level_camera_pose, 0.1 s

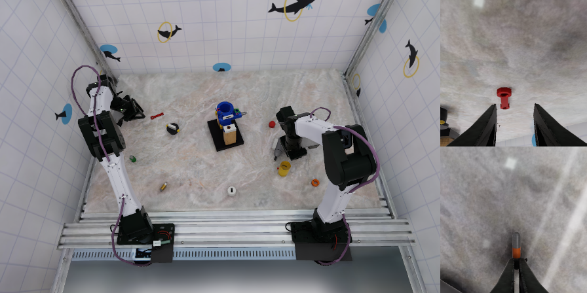R 250 930 479, 16 98 6, 31 1 -95, 5. L -389 902 683, 43 87 25, -45 -4 89, 30. Camera 945, -4 87 49, 100 4 0
R563733370516598506531501405005 L403726421543587525455496589030

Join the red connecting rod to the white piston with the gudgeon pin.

R563733370516598506531501405000 L405726419544587521457500590030
